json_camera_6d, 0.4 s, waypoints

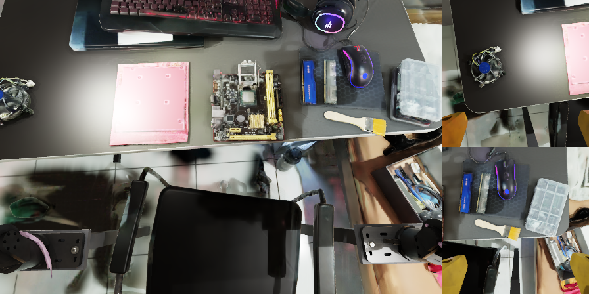R 407 -136 327, -3 -15 99, 100 -6 2, 90. L -440 -125 322, 4 -17 98, 100 4 -3, 94. Camera 550, 0 -29 -96
{"right": {"position": [0.407, -0.136, 0.327], "rotation": [-0.056, -0.987, -0.149, 0.998, -0.059, 0.018], "gripper": 0.090}, "left": {"position": [-0.440, -0.125, 0.322], "rotation": [0.033, -0.984, -0.174, 0.999, 0.039, -0.035], "gripper": 0.094}}

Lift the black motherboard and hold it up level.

{"right": {"position": [0.363, -0.132, 0.343], "rotation": [-0.012, -0.985, -0.174, 1.000, -0.011, -0.003], "gripper": 0.090}, "left": {"position": [-0.418, -0.132, 0.340], "rotation": [0.170, -0.948, -0.269, 0.969, 0.211, -0.132], "gripper": 0.094}}
